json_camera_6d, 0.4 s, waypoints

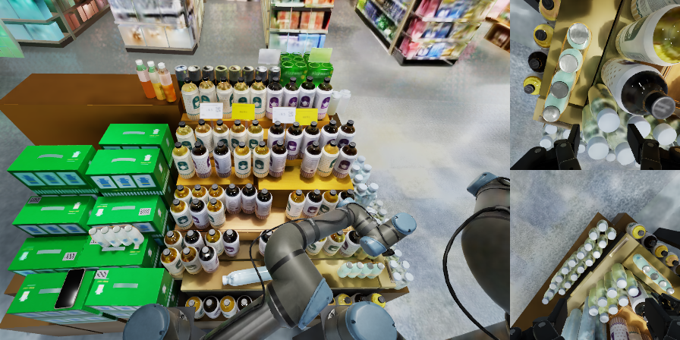R 813 220 854, -9 52 85, -76 52 -39, 87. L 553 345 1070, 7 52 85, -35 -79 51, 59. Camera 1259, 2 -64 -77
{"right": {"position": [0.813, 0.220, 0.854], "rotation": [0.641, 0.683, -0.351, -0.763, 0.515, -0.390], "gripper": 0.087}, "left": {"position": [0.553, 0.345, 1.070], "rotation": [-0.933, 0.337, -0.126, -0.353, -0.787, 0.506], "gripper": 0.059}}

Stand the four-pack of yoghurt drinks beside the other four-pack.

{"right": {"position": [0.813, 0.221, 0.854], "rotation": [0.641, 0.683, -0.350, -0.763, 0.516, -0.389], "gripper": 0.087}, "left": {"position": [0.523, 0.433, 1.053], "rotation": [-0.999, -0.039, 0.004, 0.035, -0.830, 0.557], "gripper": 0.058}}
